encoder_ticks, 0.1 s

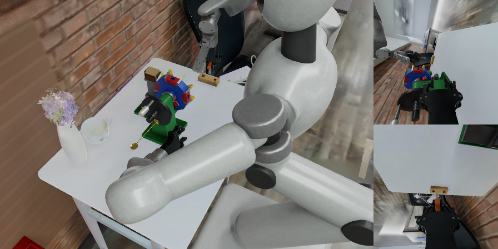R joints 116 56 -137 -111 12 40 63, 371 -324 137, 5 -24 -97, 99 15 2, 14. L joints -72 49 127 -88 34 -37 36, 305 44 96, -1 -97 -23, -31 23 -92, 31. Camera -76 710 983, 32 -60 -73, -88 -47 0
3367,2687,488,788,2186,2508,2764,14,1230,2603,3493,1047,2434,1628,2461,31

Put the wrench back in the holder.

3334,2710,487,817,2185,2505,2751,0,1230,2603,3493,1047,2434,1628,2461,32
